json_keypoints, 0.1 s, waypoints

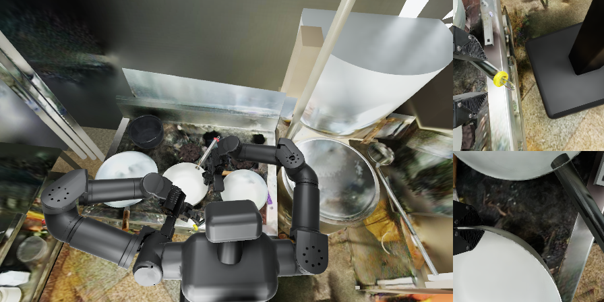R 403 99 115, -3 23 -97, -14 96 23, 4. L 194 153 175, -7 -23 -97, 26 94 -24, 45. Camera -87 27 1232, 52 -3 -85, -1 -100 3
{"right": {"points": [406.6, 71.9, 231.5, 405.0, 87.8, 112.0, 401.6, 110.5, 117.4]}, "left": {"points": [201.7, 180.4, 291.7, 202.2, 183.6, 167.4, 185.2, 122.8, 182.8]}}

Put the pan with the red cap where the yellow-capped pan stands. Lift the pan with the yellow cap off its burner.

{"right": {"points": [405.1, 74.2, 210.3, 402.6, 91.8, 91.2, 399.8, 111.0, 95.8]}, "left": {"points": [201.9, 179.4, 292.2, 202.6, 183.9, 167.8, 185.5, 122.1, 183.0]}}
